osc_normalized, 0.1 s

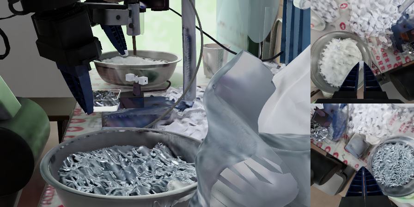R 188 -242 106, 21 17 -96, 55 -84 -3, 2. L 246 226 104, 36 -17 -92, -39 -92 2, 12. Camera 248 -945 324, 6 95 -29, 100 -7 -2

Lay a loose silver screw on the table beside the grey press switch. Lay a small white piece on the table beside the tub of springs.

[-0.030, 0.121, -0.028, 0.032, -0.038, 0.124, 1.00, -0.063, -0.082, -0.012, -0.026, -0.027, -0.158, 1.00]
